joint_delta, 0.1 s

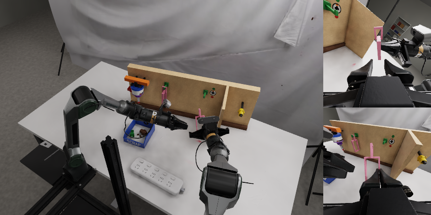R joints 1 90 -45 -48 -21 34, 399 -112 195, 74 52 -42, 60 -80 6, 2. L joints -26 106 -53 58 -44 -73, 357 -28 188, 42 -87 -27, -67 -49 55, 31. Camera -314 -331 1018, 60 38 -70, 53 -85 0

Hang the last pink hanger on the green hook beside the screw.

R502506485475484503498 L503501500495493499501
